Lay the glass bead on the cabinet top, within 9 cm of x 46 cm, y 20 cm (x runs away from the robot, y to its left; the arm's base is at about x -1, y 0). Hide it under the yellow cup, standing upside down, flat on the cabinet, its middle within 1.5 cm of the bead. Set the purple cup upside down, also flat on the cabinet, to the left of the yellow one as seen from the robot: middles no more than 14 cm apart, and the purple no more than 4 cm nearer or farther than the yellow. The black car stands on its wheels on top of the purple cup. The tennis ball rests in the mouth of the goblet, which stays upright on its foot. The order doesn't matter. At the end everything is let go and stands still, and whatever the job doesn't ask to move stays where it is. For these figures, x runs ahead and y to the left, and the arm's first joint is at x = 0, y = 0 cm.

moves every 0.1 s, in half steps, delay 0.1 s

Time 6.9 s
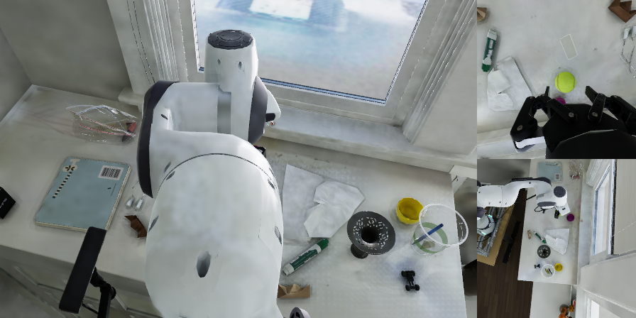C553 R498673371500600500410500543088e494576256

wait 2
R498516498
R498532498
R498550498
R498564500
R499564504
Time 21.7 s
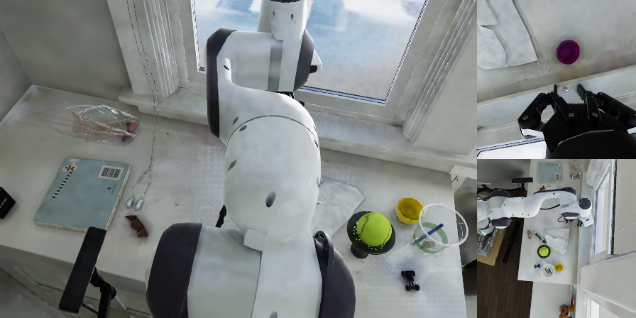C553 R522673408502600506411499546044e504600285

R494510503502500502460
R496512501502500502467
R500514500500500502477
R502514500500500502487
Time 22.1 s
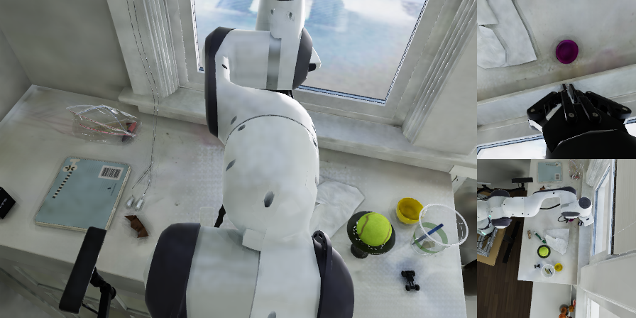C553 R521672408502600506411499546014e504599285

R498486490500496502487
R495460481500492500487
R484458452498480500490
R473462423498468500490
R467472412496466501490
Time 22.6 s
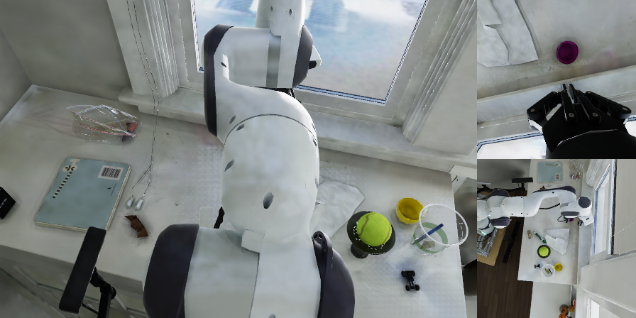C553 R520669406503600506409500541014e503597282

R461482397496462503490
R458490393498458502490
R459496399501460504490
R458498395501460504490
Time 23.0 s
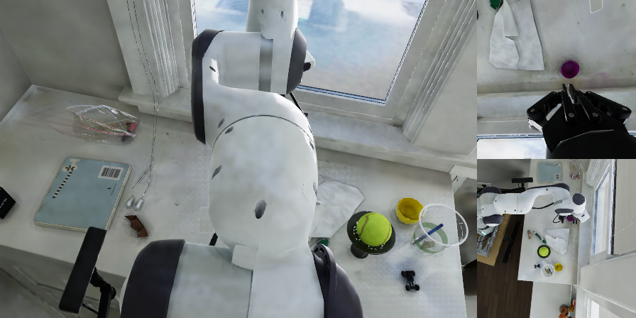C553 R516667394503600502403503524014e501588273

R456498394501458504490
R457498402503462504490
R458510404503460506490
R458526404503458506490
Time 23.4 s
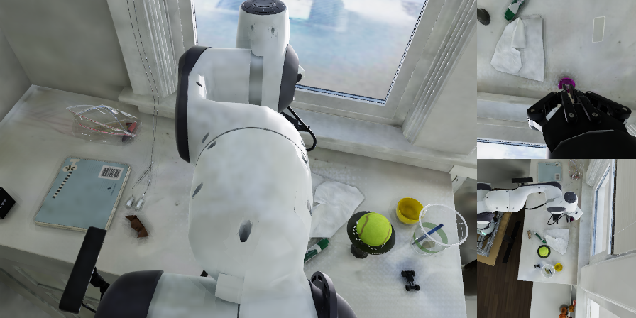C553 R511667382502600500400502505014e498581264

R464530415503462504490
R466544416503460504490
R466550418503460504490
R470548426505462505490
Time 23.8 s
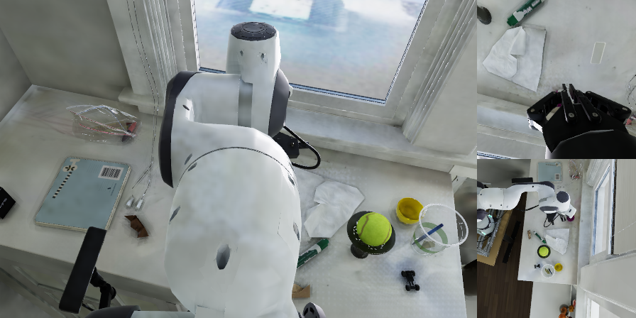C553 R507674371502600498401501486014e496576256

R473550434505466505490
R476546443505470503490
R478542451505476503490
R482538464507482503490
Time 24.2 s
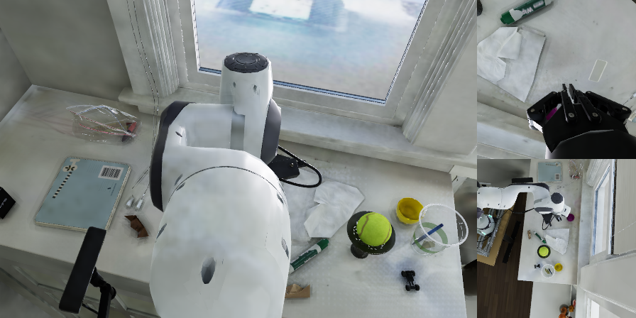C553 R504682363501600497404500472014e494575253

R486532476507488503490
R489526484507492503490
R490518489507494503490
R493512493507494503490
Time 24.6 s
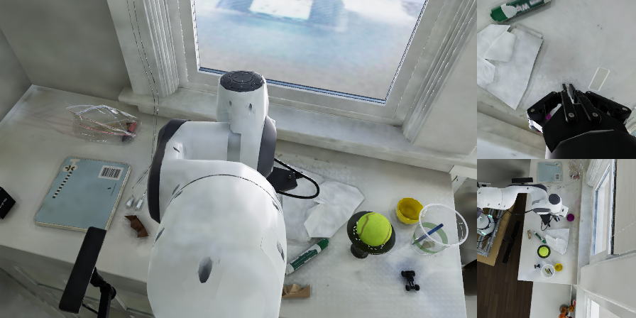C553 R503687360501600497405500469014e494574252

R493510495507496503490
R493510497507496503490
R494510499507496503490
R494512499507496503490
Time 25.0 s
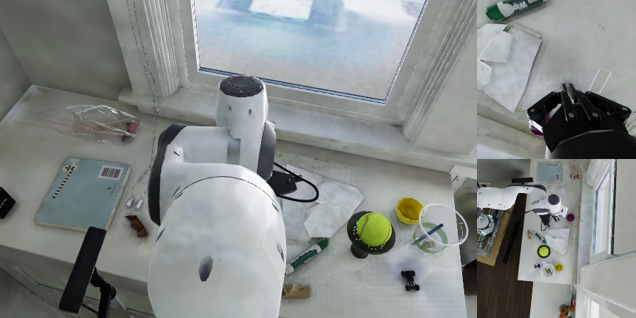C553 R503688360501600497405500468014e494574252

R494512499507496503490
R494514501507496503490
R494514501507496503490
R494512501505496503490
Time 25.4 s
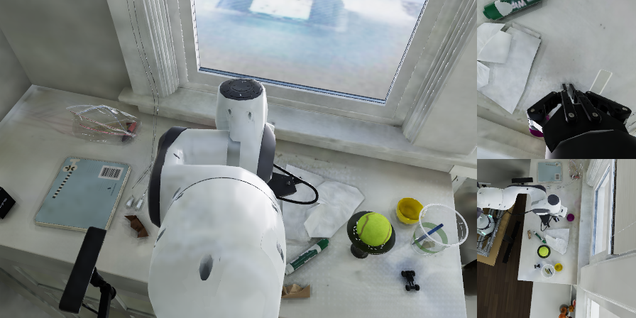C553 R503689360501600498405500468014e494574252

R494512499505496503490
R494512499505496503490
R494512499505496503490
R494512499505496503490
R494512499505498503490
R494512499
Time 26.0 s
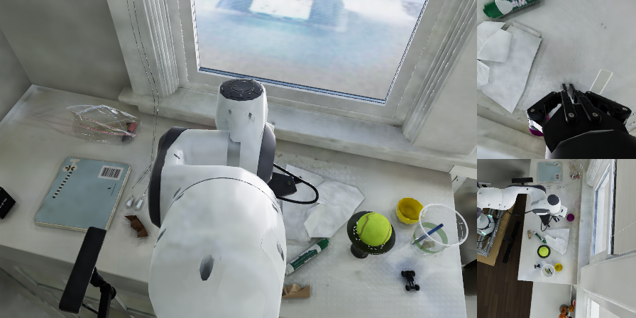C553 R503689360501600498405500468014e494574252

R494512499
R498506498
R500498500
R500498500505498503521
R498496500505498503521
R496496501503498504520
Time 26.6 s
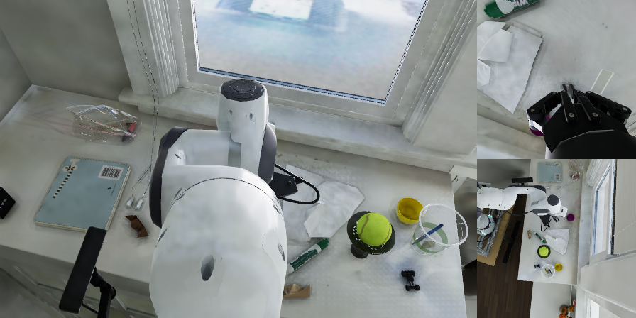C553 R504689360501600498405501468023e494574252

R494496501503498504511
R508476501500494498500
R524454500497490494500
R559432500487482484500
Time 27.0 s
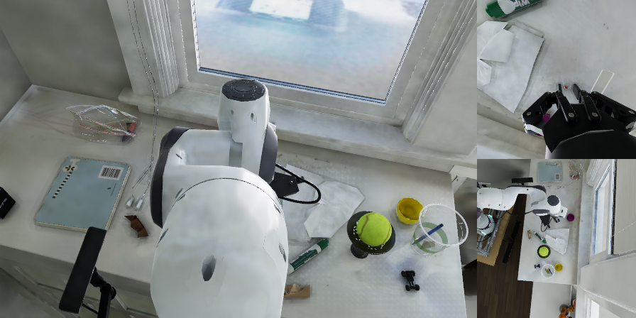C553 R506687361502600498406501465034e494574252

R591416497479474473500
R611408498474470464500
R620410501471468462500
R614428506472470466511
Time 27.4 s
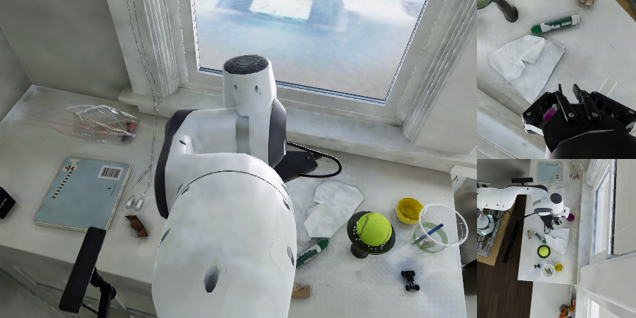C553 R518676359517598490412510453034e495575252

R609444508472474468511
R595460511475478474508
R595474511474480476526
R597482510472480476526
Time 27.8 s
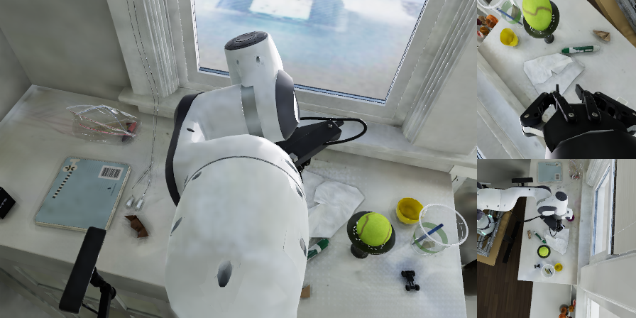C553 R533669359532593482421516441045e497576256

R595488511474482476526
R597490512472482476527
R599490512472480476517
R595488513472482478508
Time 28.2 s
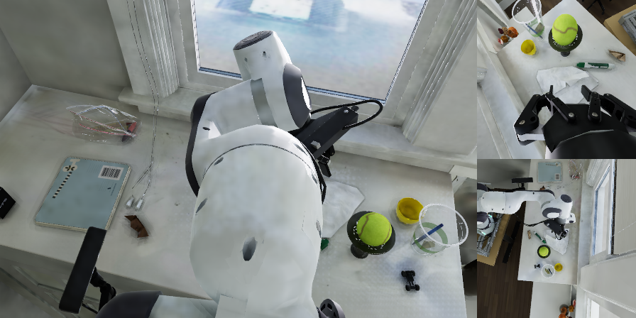C553 R547669359545586475429516431080e500579261

R597488512472482478500
R599486512470484477500
R593486513470484477500
R593486513470486477500
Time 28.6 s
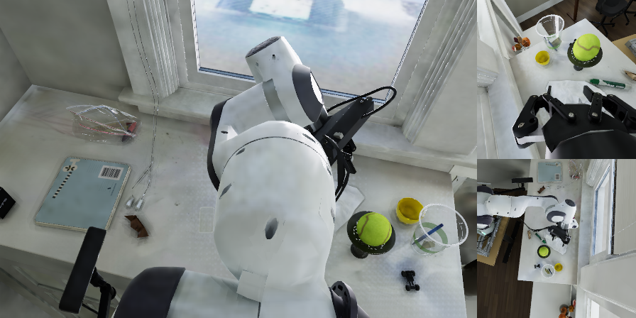C553 R561669359555577468438513423079e503583267

R594486515468486477500
R590484516470486479500
R592484515468486479500
R596484515468486477500
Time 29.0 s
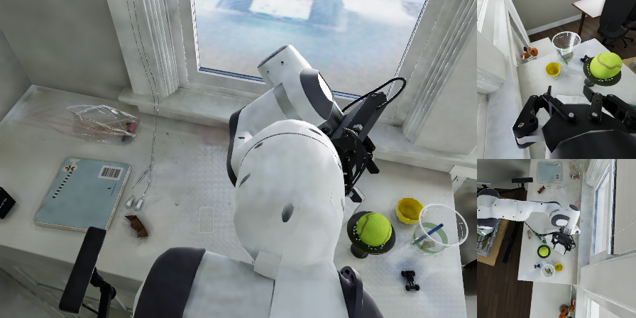C553 R575669359564567463445507417079e506588272

R581484513472490478500
R574496506477492482500
R565504499481494485500
R546500498488496488500
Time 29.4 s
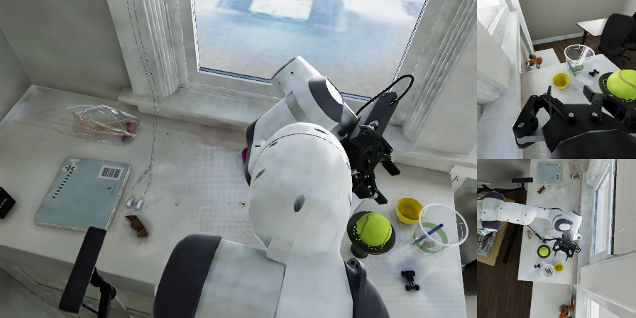C553 R587671358571557459449501414079e509592277

R538504496492498491500
R532506497497498494500
R530508495499496494500
R528508497499496496500
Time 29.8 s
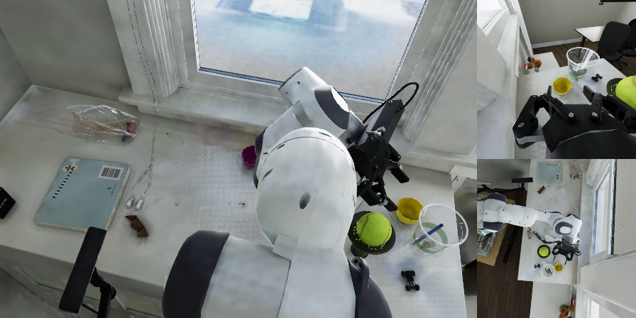C553 R591673356572554456449499414079e510594278

R526510498499496496500
R524510498501496496500
R522508498501494496500
R522508498501494496500
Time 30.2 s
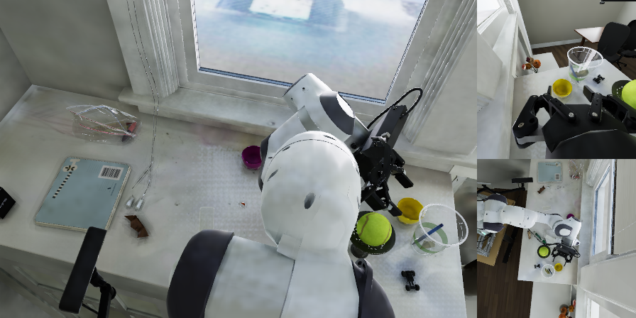C553 R593676354572554456449498414079e511594278

R520506499503496495500
R520504499503496495500
R516500501503496495500
R513498504503496495500
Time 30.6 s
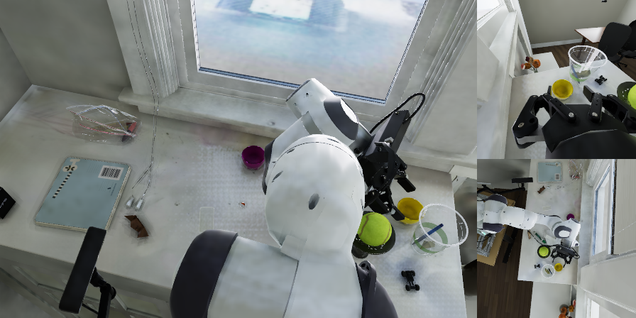C553 R595677353572554456449497414079e511594278

R509496507503496495500
R509494507503496493500
R509492507503496493500
R507494505503498495500
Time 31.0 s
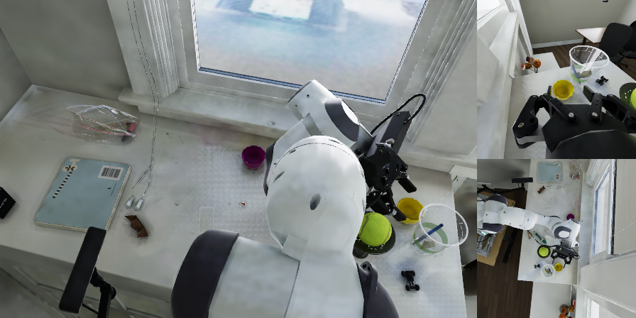C553 R596677354573553457451498413079e512594278

R502496502
hold
hold
R498496498
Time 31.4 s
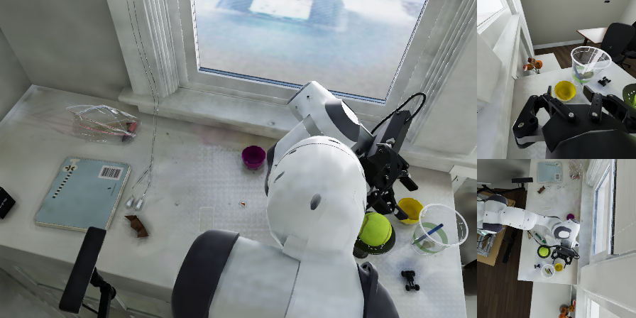C553 R596677354574553458451499413079e512594277

R498496498
R498496498
R498496498
hold
hold
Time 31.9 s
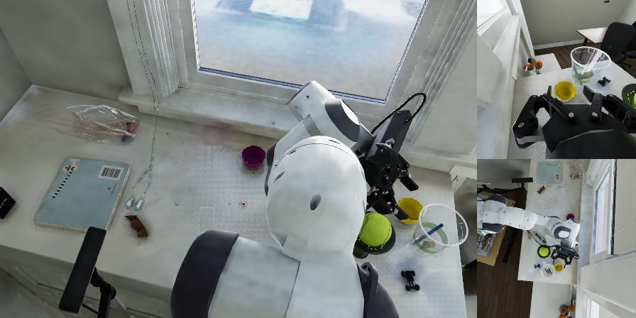C553 R596677354574553458451500413079e512594277

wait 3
R506512501502502502500
R514522502503502506500
R518534499503502506500
R518544497
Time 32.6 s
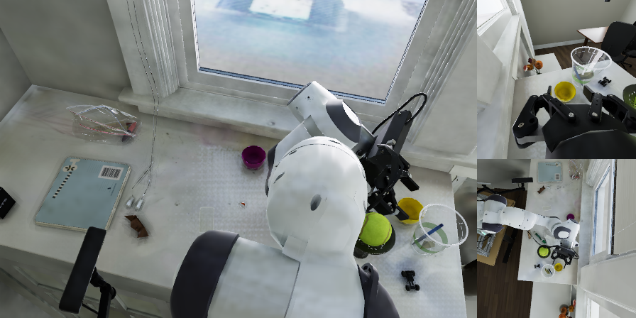C553 R597677354574553459451500413079e512594277

R513546496
R512544498
R508534501
R509526503
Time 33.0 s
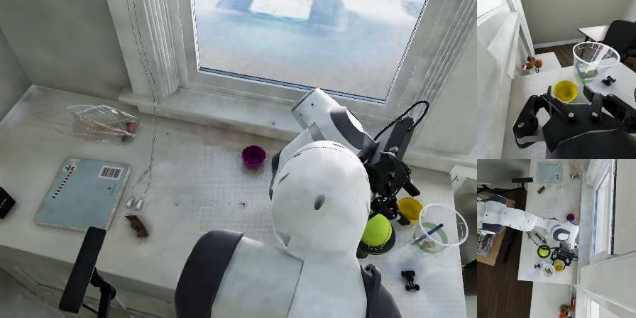C553 R599682353573554459451500413079e512595278

R507518503
R507516503
R507514503500502502460
R505514503500502502460
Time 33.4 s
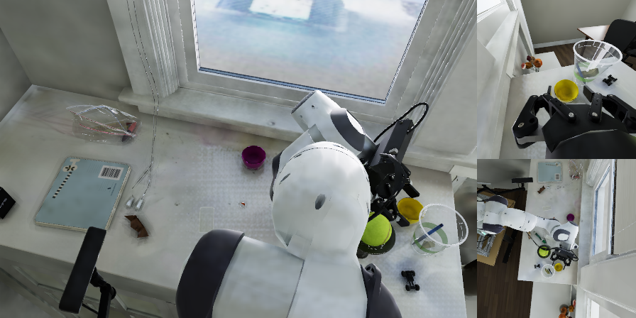C553 R599682353573554459451500413076e513595278

R505514503500502502460
R503510506500502502460
R503508506500502502460
R501508506500502502460
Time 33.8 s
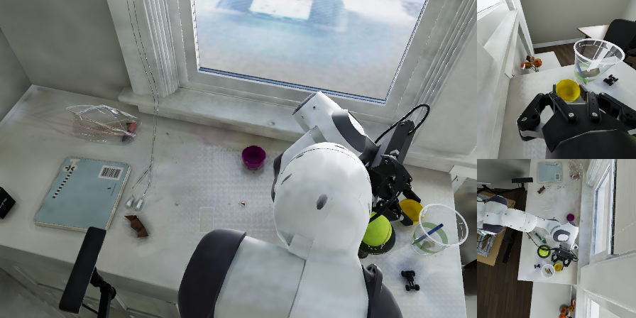C553 R600683352573554458451500413059e513596278

R481484519500502502460
R463460532
R437428551
R418400558
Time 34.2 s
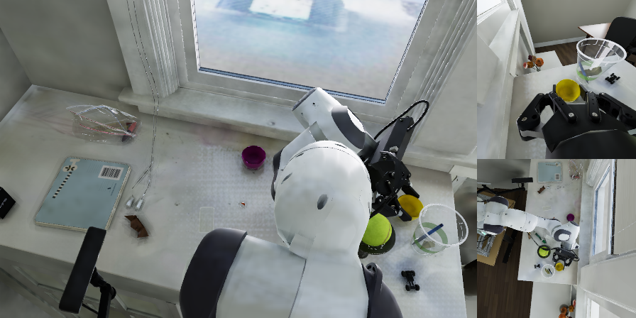C553 R596679358573555460451502413059e512596279

R409408549508506501490
R409428535520510501490
R417458512532514499490
R426474492540518497490
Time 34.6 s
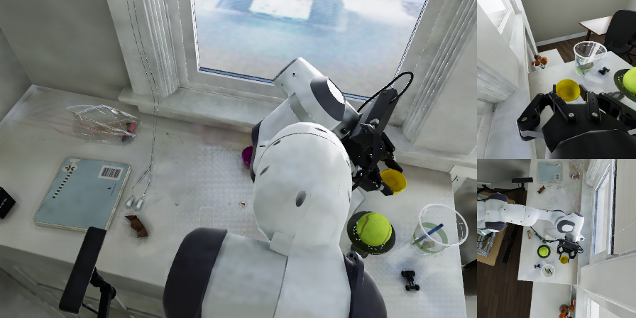C553 R585671366572559464449511415059e509595279

R428484481544520497490
R427490477548518496490
R425492476548516496490
R422492472550516496490
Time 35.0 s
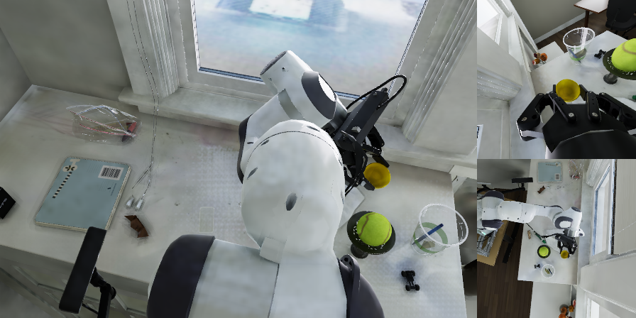C553 R577671368570566472441531426059e506590275

R420492471550516498490
R422492468550516498490
R422492468550516498490
R421494466550516498490
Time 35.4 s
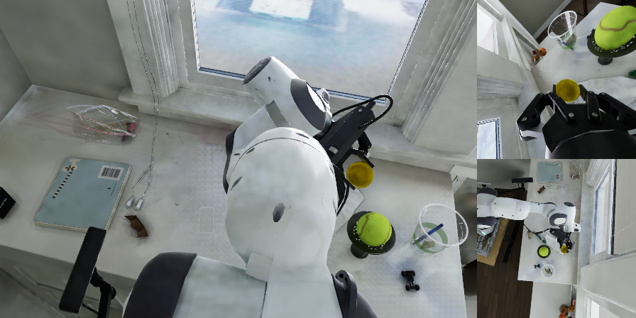C553 R568672369569571485436550442059e503584268

R421494466551518500490
R423494466549518500490
R426494468549518502490
R428492469549518502490
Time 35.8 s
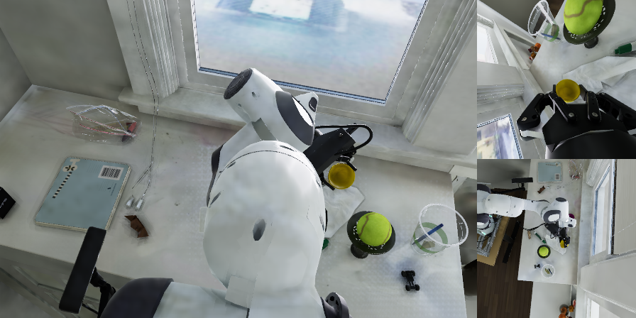C553 R558674369567574497430562464059e500579261

R430492469549518502490
R432492469549518502490
R434492470547516502490
R434492470547516504490
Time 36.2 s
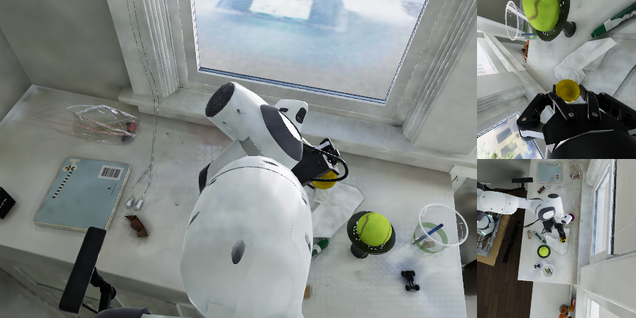C553 R549675369565576510425565489059e497576255

R434492470547516504490
R434492470548516506490
R434494470548518508490
R434494470546518511490
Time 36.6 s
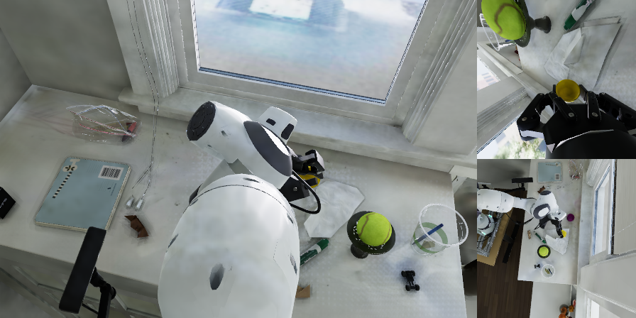C553 R539675370562575523422561513059e494573249

R434494470546516511490
R435494472547516513490
R435496472547516513490
R436496470545516515490
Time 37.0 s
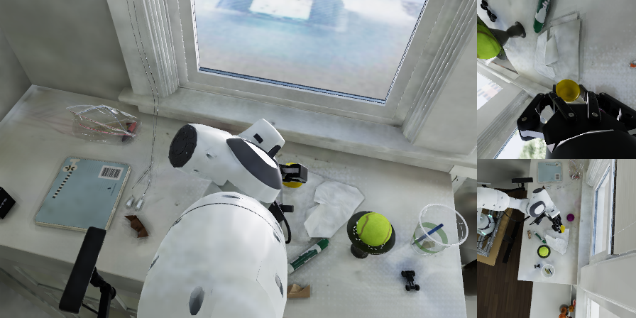C553 R530676370558573535419548535059e492572245

R437496472545516517490
R437496472545516517490
R437494474545516517490
R437496474545516517490
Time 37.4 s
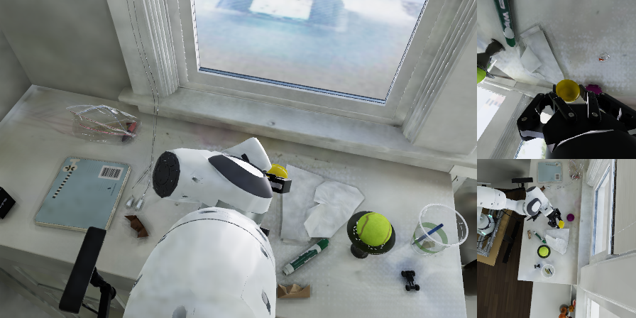C553 R521677370555569547419529552059e490571242

R437496476545514517490
R437496476545514515490
R447500476536512512490
R458506477530510509490
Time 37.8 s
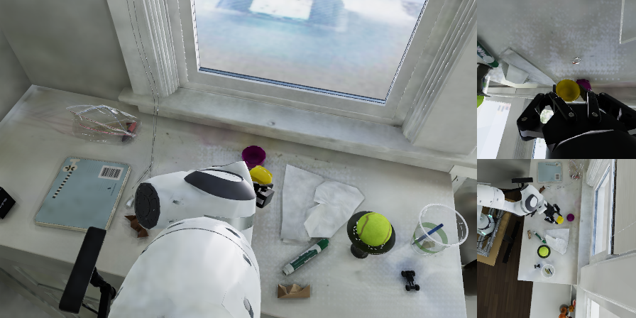C553 R511679369552563558423505563059e489571240

R476514478521506503490
R489522480512504498490
R496534476504502497490
R496544474
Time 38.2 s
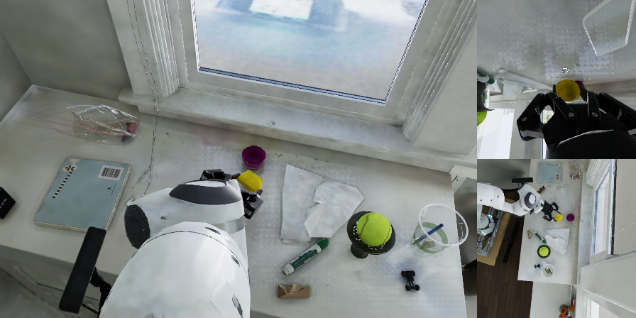C553 R509682368550561561424498565059e488571241

R491554469493498497490
R488558465491498497490
R480572455488498500490
R475586445486498502490
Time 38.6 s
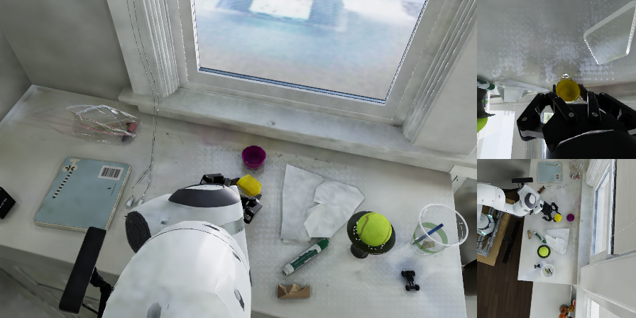C553 R508684368550561561424497565059e489571242

R470590440484498503490
R467594436484498503490
R465594435484498503490
R463594433484498503490
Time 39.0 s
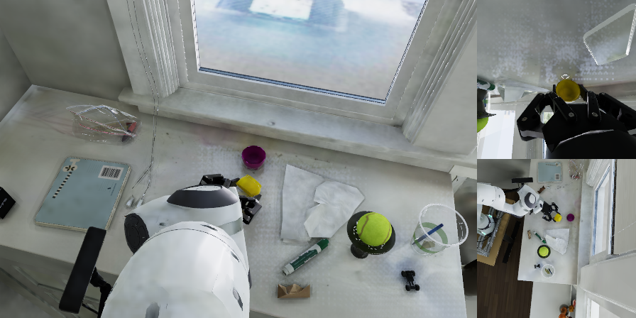C553 R508684367551560561424497566059e488571242

R463592433484498503490
R463592435486496502490
R465590435484496503490
R467590436484496503490
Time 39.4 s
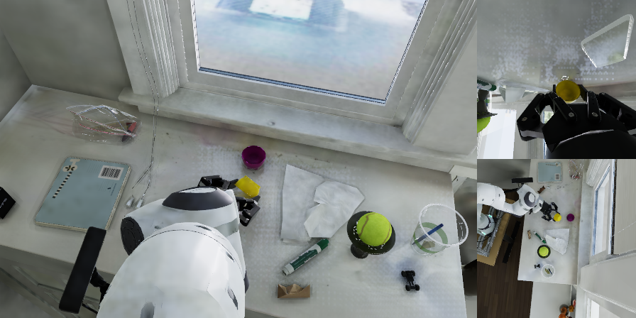C553 R507685367552559562425497566059e488571242

R473572446486496502490
R478556455490498500490
R484540462491498497490
R489524469495498497490
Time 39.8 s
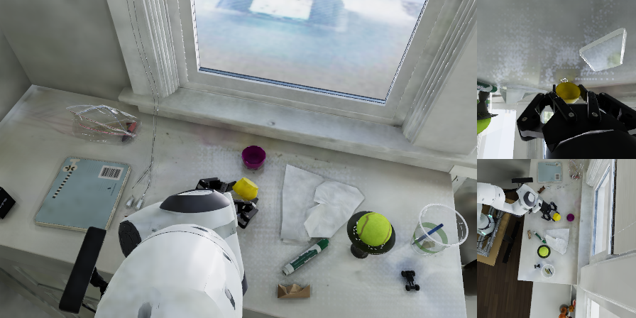C553 R507685366552559562425497566059e488571241

R489524469495498497490
R489524469495498497490
R489524469495498497490
R489524469495498497490
R489524469495498497490
R489524469495498497490
R489524469495498497490
R489524469495498495490
R488506465495498495490
R486488462497498494490
R486488462497498494490
R488488463497498494490
R494490466497498494490
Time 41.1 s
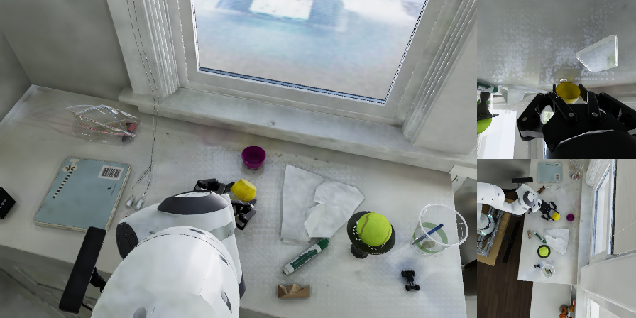C553 R505685365551559562424497565059e488571241

R497494472497498494490
R500494474497498494490
R498494476497498494490
R498494476497498494490
R498494476497498494490
R498494476497498494490
R498494476497498494490
R500494476497498494490
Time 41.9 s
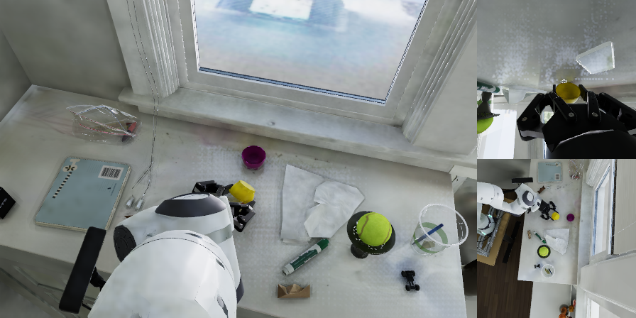C553 R504685363551559562424498565059e487570239

R501494482
R504494489
R508494497
R506496501
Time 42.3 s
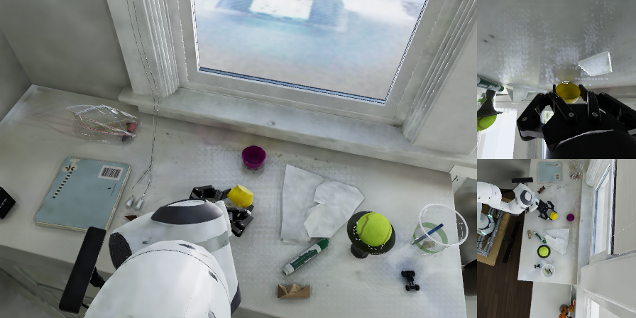C553 R504685361552559562423500564059e486570237

R505498503
R503500504
R501500504
R501500504
